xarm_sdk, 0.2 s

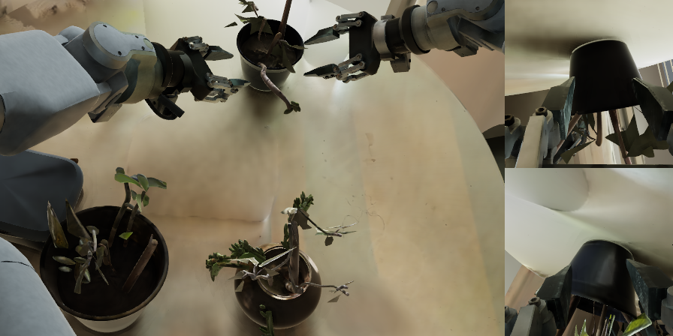R 732 -40 52, 32 67 -68, -92 4 -39, 50. L 702 79 53, 48 -70 -53, 87 46 18, 51. Camera -7 206 845, 55 -14 -82, -8 -99 12
right.set_servo_cartesian([731.9, -39.8, 52.2, -149.9, 38.7, -72.6])
right.set_gripper_position(485)
left.set_servo_cartesian([702.3, 78.9, 52.9, 161.1, 56.0, 102.2])
left.set_gripper_position(493)

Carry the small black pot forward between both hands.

right.set_servo_cartesian([737.6, -26.2, 44.8, -149.9, 38.6, -73.1])
right.set_gripper_position(481)
left.set_servo_cartesian([714.5, 71.6, 46.3, 160.1, 55.3, 101.7])
left.set_gripper_position(486)
